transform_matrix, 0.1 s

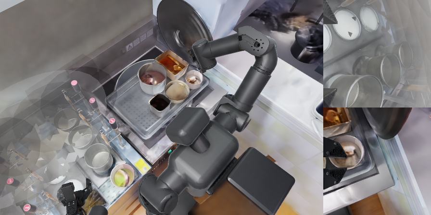R 331 -456 268, 2 -32 -95, -94 33 -13, 20. L 376 443 152, 75 -31 -58, -43 -90 -8, 108. Camera -102 314 1331, 35 -35 -87, -71 -71 0
right matrix: -0.353 -0.935 0.016 0.331 -0.888 0.330 -0.321 -0.456 0.295 -0.127 -0.947 0.268; gripper: 0.020
left matrix: 0.495 -0.434 0.753 0.376 -0.314 -0.897 -0.310 0.443 0.810 -0.083 -0.581 0.152; gripper: 0.108

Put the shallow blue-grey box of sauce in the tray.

right matrix: -0.354 -0.935 0.014 0.331 -0.888 0.331 -0.320 -0.456 0.295 -0.126 -0.947 0.268
left matrix: 0.485 -0.528 0.697 0.362 -0.434 -0.837 -0.333 0.454 0.759 -0.141 -0.635 0.139
